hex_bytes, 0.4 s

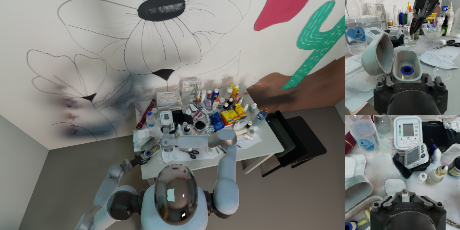R -30 1324 594, -4 89 45, 100 0 9, 15. L -161 1386 507, 69 37 62, 67 0 -74, 61. Camera 1410, 1 85 53, 100 -1 0

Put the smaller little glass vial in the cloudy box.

7065757B28CE801660EA58008008008008008008E9
